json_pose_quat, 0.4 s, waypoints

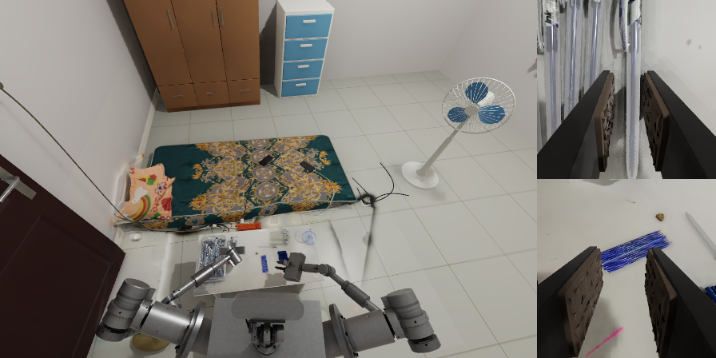R 356 -60 105, 24 74 -62, 95 -31 0, 24. L 457 221 15, 30 2 -95, 10 -100 1, 16. Camera -87 4 1498, 62 1 -79, 3 -100 1
{"right": {"position": [0.356, -0.060, 0.105], "rotation": [0.256, -0.729, -0.530, -0.351], "gripper": 0.024}, "left": {"position": [0.457, 0.221, 0.015], "rotation": [0.003, -0.987, -0.049, -0.152], "gripper": 0.016}}

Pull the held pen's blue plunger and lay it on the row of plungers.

{"right": {"rotation": [0.256, -0.729, -0.529, -0.351]}, "left": {"gripper": 0.004}}
